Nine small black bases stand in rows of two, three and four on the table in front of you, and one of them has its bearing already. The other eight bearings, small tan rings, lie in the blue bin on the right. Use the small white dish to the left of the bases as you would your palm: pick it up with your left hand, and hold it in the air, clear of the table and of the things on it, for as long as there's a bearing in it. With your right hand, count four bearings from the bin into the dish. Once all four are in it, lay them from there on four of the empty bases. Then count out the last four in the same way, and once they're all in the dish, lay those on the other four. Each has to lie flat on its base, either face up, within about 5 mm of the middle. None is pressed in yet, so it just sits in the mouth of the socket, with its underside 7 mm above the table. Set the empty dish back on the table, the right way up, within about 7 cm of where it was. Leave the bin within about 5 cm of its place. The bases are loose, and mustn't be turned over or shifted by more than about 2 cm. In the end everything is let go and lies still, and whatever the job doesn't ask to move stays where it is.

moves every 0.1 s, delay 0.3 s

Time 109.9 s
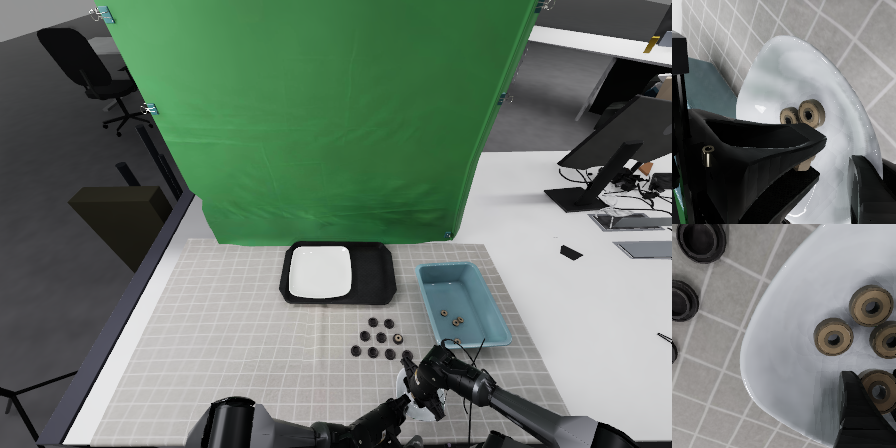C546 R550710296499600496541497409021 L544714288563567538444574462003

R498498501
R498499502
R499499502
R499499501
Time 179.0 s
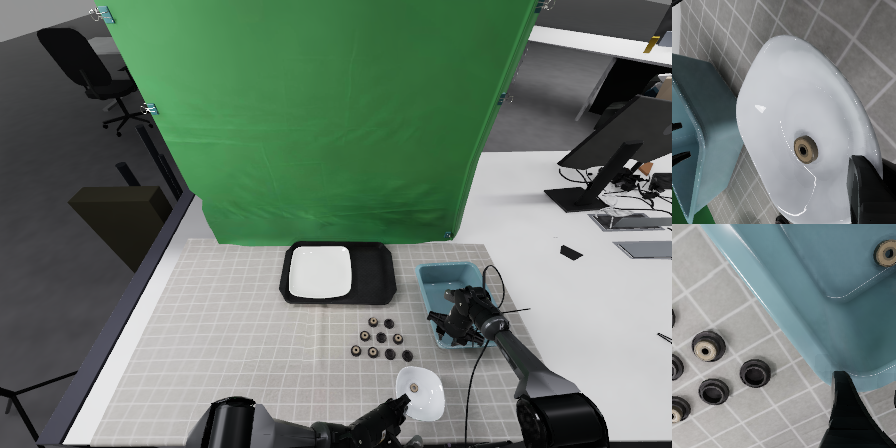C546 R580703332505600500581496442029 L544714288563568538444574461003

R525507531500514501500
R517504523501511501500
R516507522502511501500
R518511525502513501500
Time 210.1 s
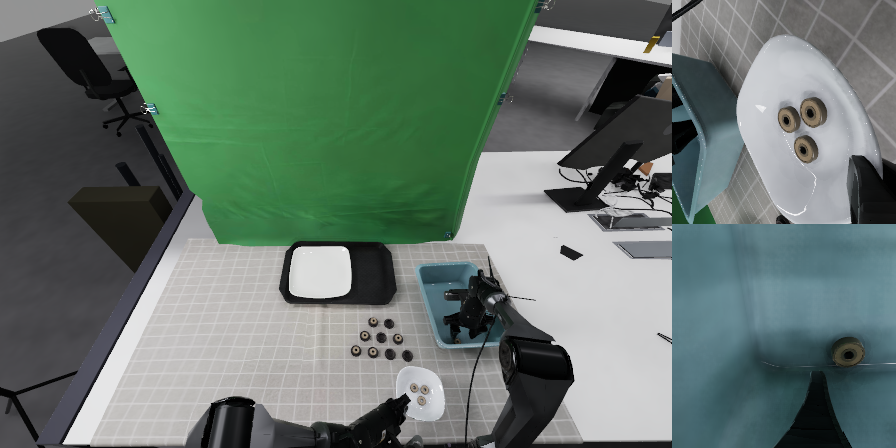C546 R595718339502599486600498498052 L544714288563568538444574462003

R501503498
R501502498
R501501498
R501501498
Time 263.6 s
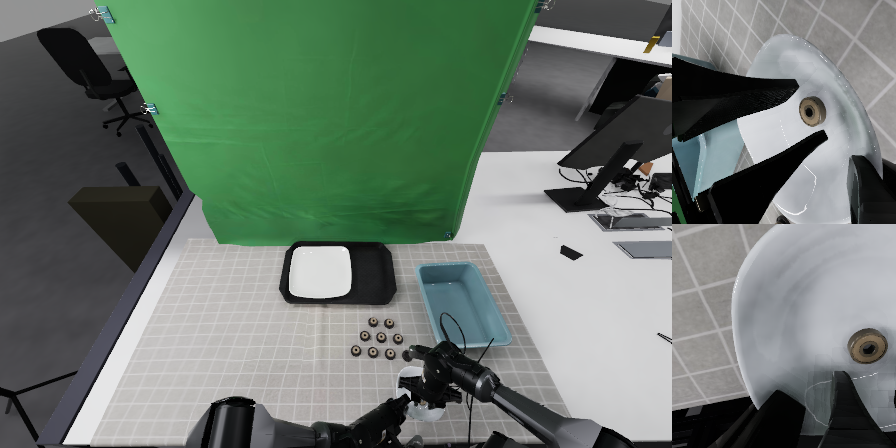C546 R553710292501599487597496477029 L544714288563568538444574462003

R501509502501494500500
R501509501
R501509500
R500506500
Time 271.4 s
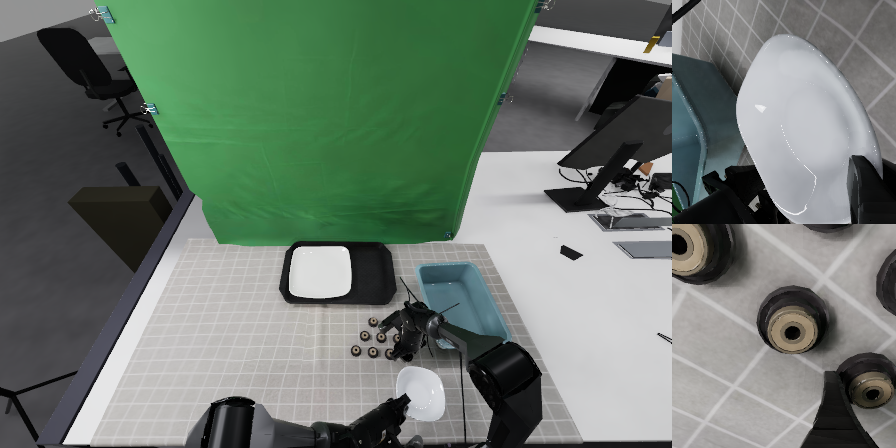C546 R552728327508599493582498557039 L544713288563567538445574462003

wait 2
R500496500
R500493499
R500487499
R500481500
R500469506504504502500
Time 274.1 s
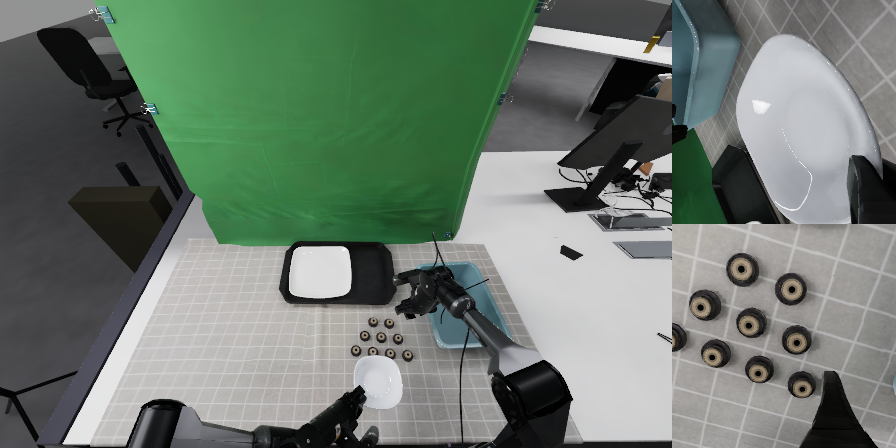C546 R554696345498599514597499525039 L513705292553567552454574452003

L459506510500474498497
L461507513500474498497
L464510519500474498497
L467512523500474499497
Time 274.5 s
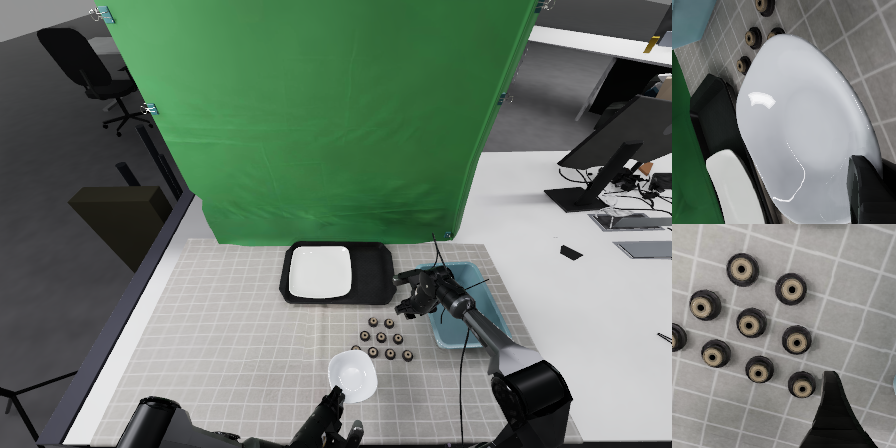C546 R554696345498599514597499525039 L500706294537567565469574441003

L474516530500475500497
L479518536500474501497
L487513526500483500497
L495511527500484499497
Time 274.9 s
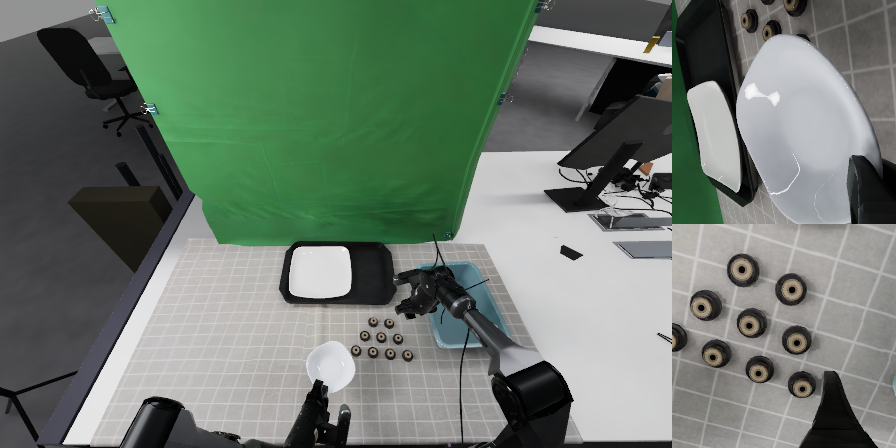C546 R554696345498599514597499525039 L489709301519566573488575435003

L500512532500483498497
L501511528500486498497
L501511530500485498497
L500511534500484498497
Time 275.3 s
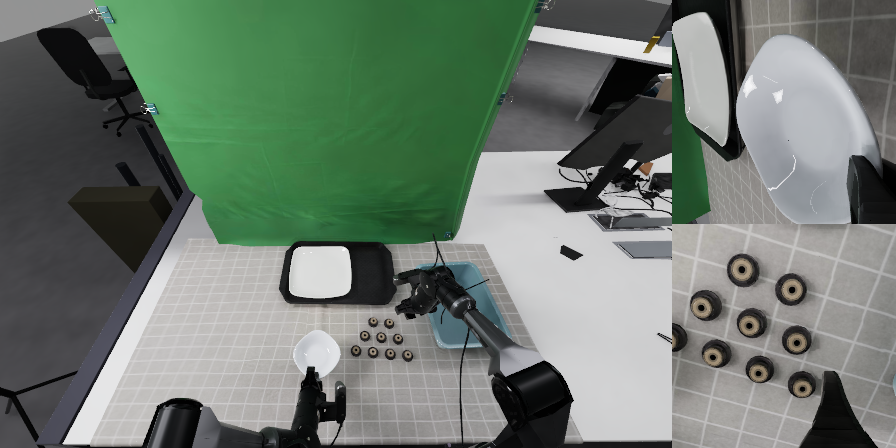C546 R554696345498599514597499525039 L484714311500566575501575434003

L501509530499486498497
L500515529500487498497
L499521530500487499497
L500520526500489499497
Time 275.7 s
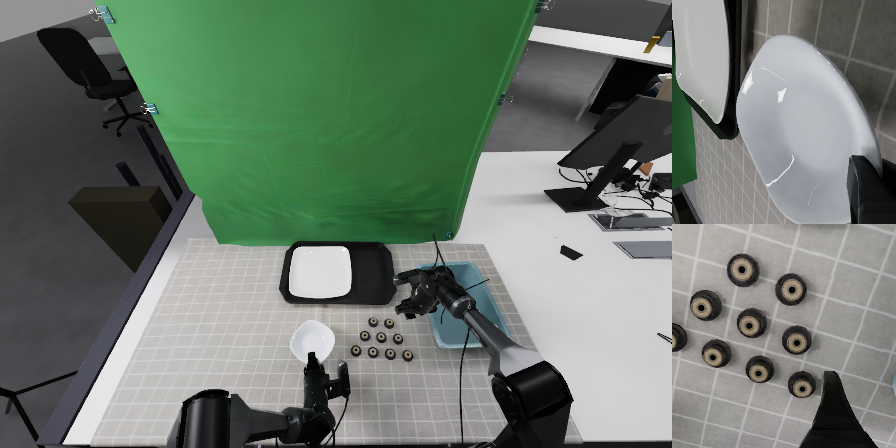C546 R554696345498599514597499525039 L482718322487566574514575436003

L502516516500494498497
L503513507
L504510503
L503508502
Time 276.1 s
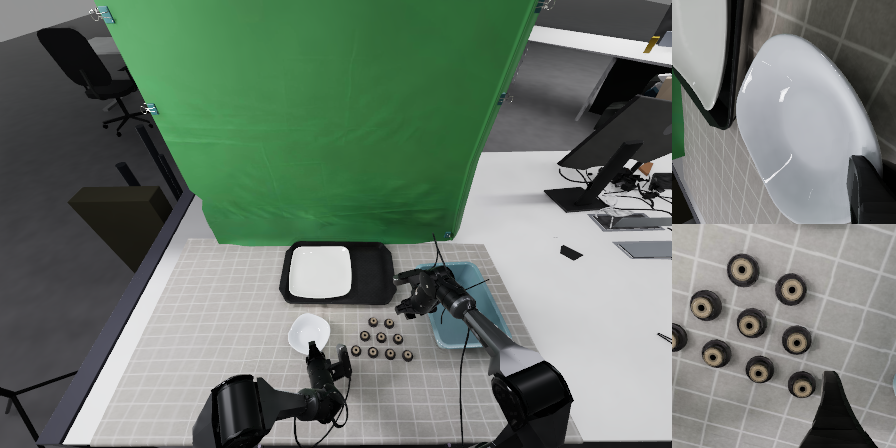C546 R554696345498599514597499525039 L481724329477565572521576438003

L502505501499500499519
L501503501499500499519
L501502501499500500514
L501502501
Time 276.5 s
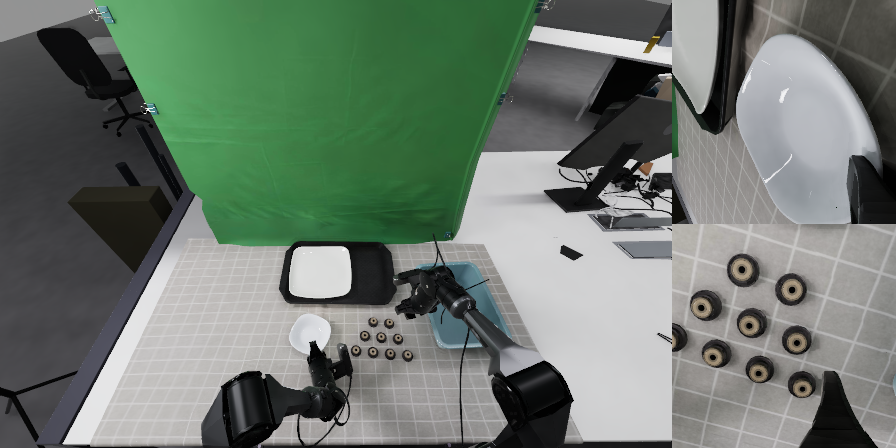C546 R554696345498599514597499525039 L482727330478565572522576438008

L501502501
L501502501
L502502500
L502502500
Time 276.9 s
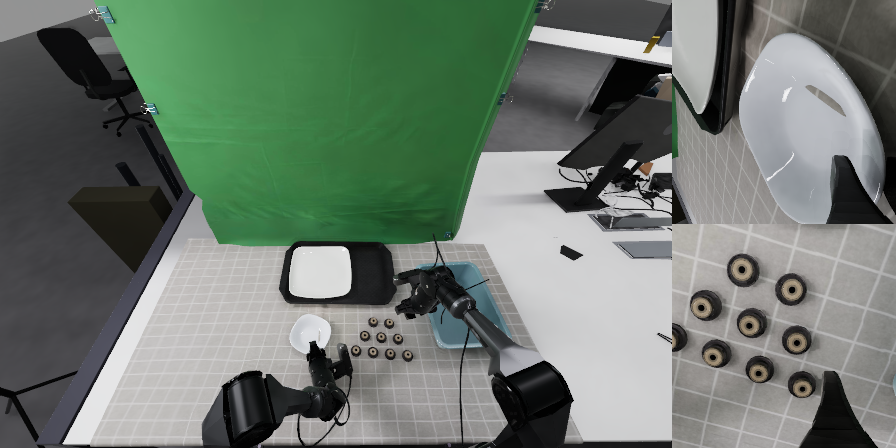C546 R554696345498599514597499525039 L481727330478565572522576438022

hold
L502497495
L503492491
L504484485
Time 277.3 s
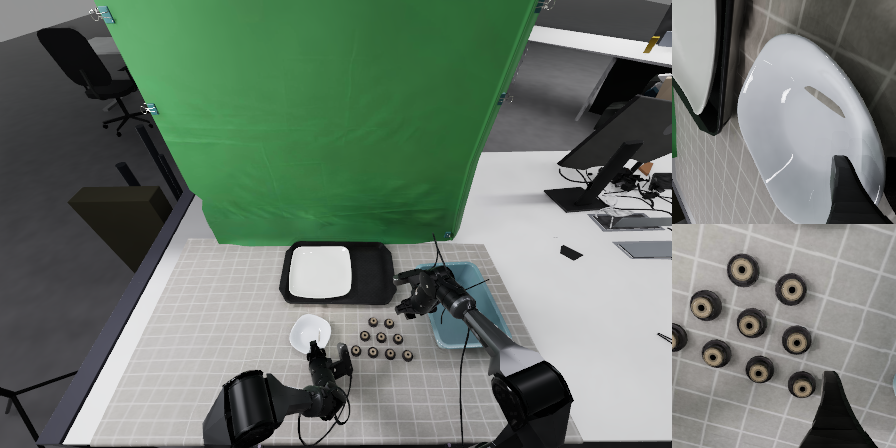C546 R554696345498599514597499525039 L482727330478566572522575438022

L506478481
L504479484
L501479489
L499479493
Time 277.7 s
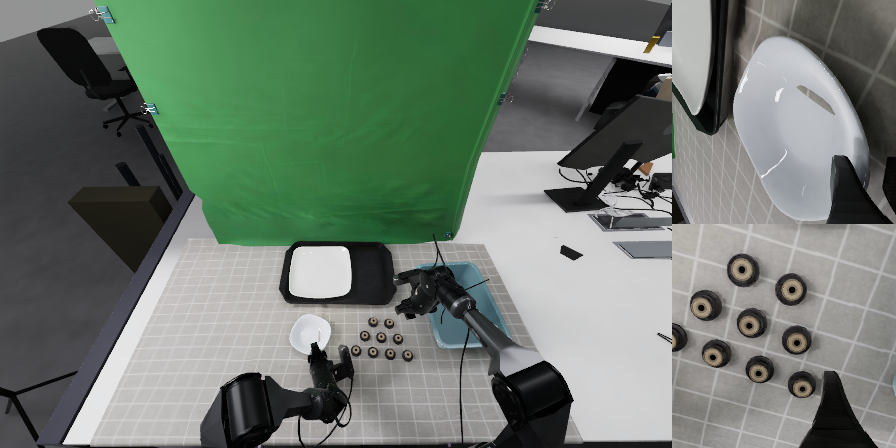C546 R554696345498599514597499525039 L483725326478567571522574437022

L499479495
L499481496
L499483496
L499485496
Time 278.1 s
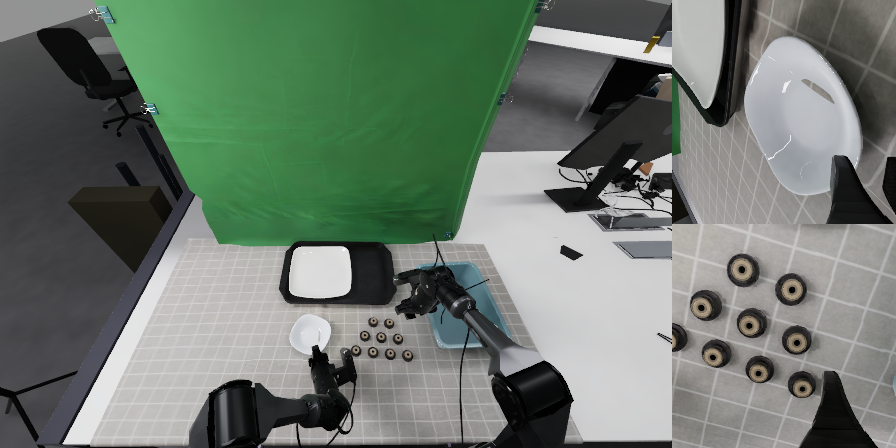C546 R554696345498599514597499525039 L484720324478567571522575437022

L499486496
L499486496
L499487497
L499489497
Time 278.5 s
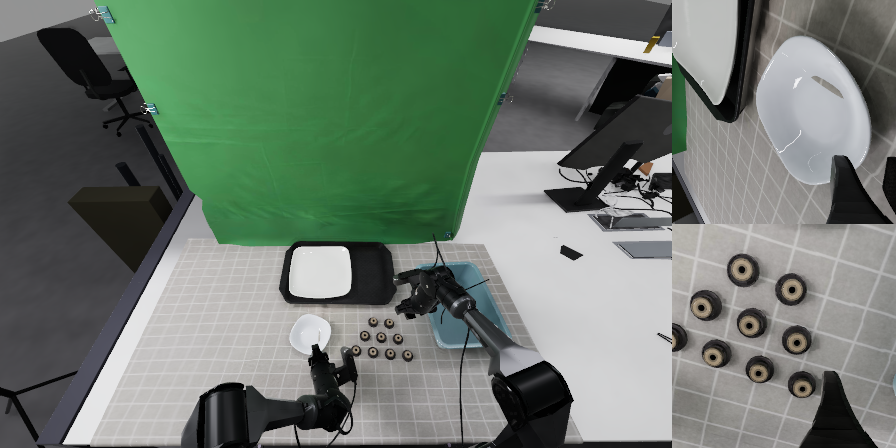C546 R554696345498599514597499525039 L484716323478567571522575437022

L499492498
L499494498
L499495498
L499495498
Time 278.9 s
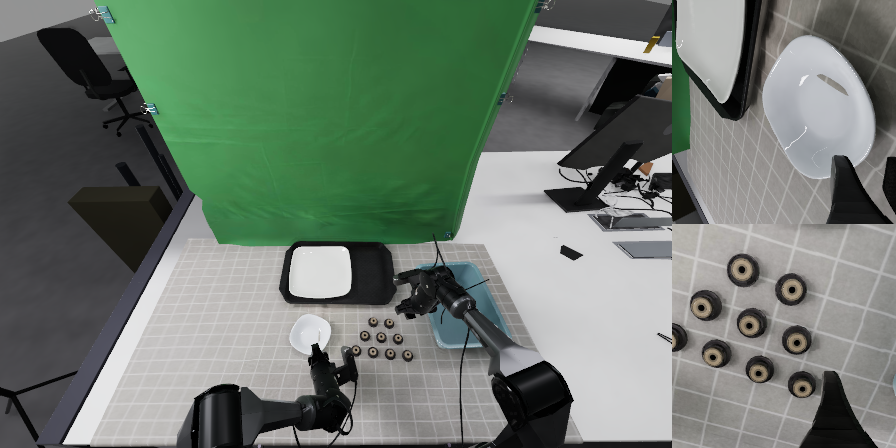C546 R554696345498599514597499525039 L484714323478566571522575437022

L499495498
L499496499
L499497500
hold
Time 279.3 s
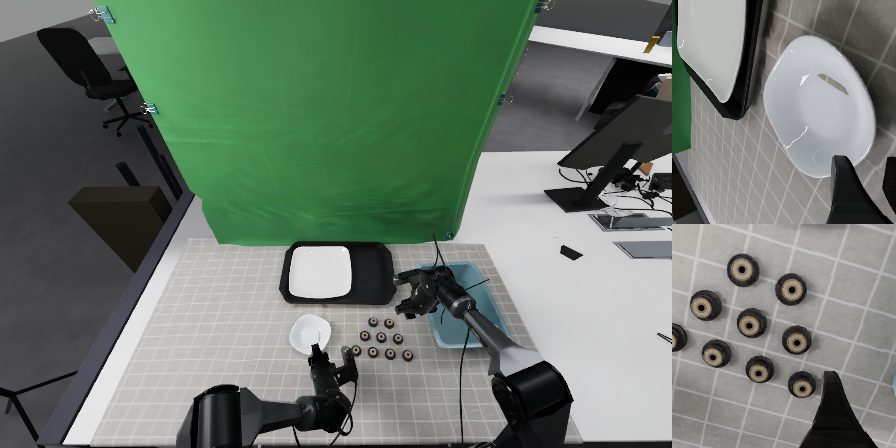C546 R554696345498599514597499525039 L484714323478566572522575437022

hold
hold
hold
hold
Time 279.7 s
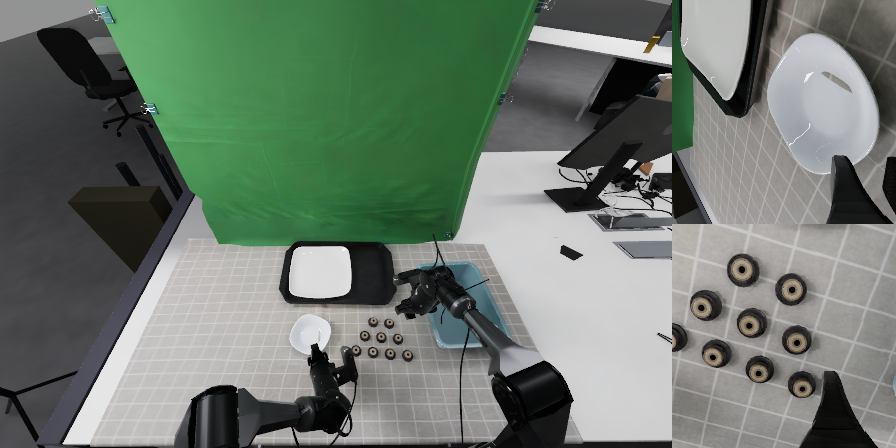C546 R554696345498599514597499525039 L484713322478566572522575438022

hold
hold
hold
hold
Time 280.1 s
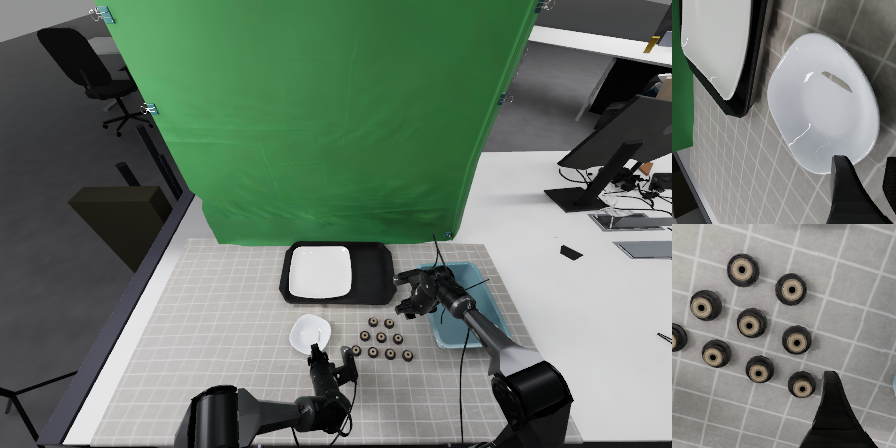C546 R554696345498599514597499525039 L484713322478566572522575438022

hold
hold
hold
hold
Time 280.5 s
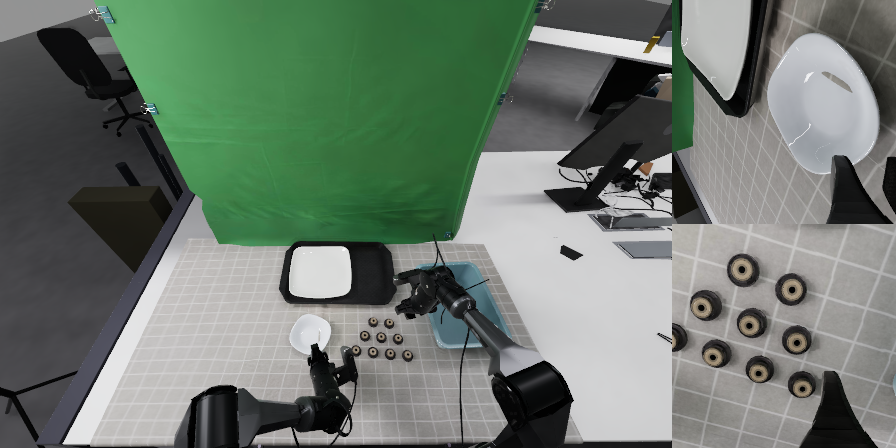C546 R554696345498599514597499525039 L484713322478566572522575438022

hold
hold
hold
hold
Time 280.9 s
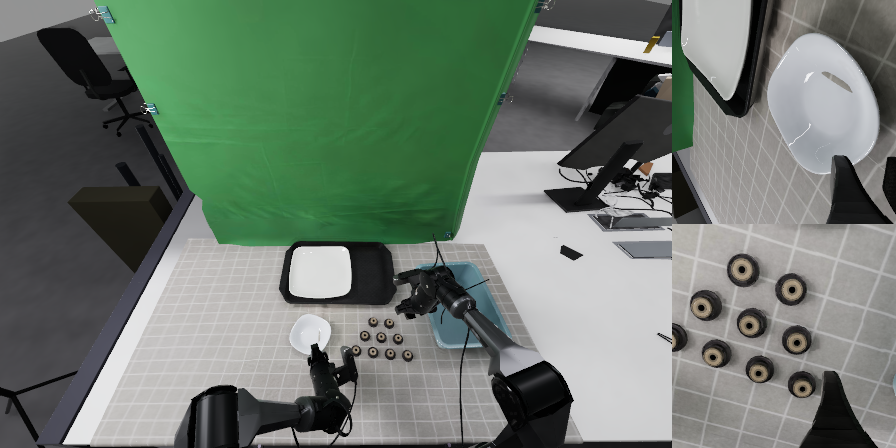C546 R554696345498599514597499525039 L484713322478566572522575438022

done
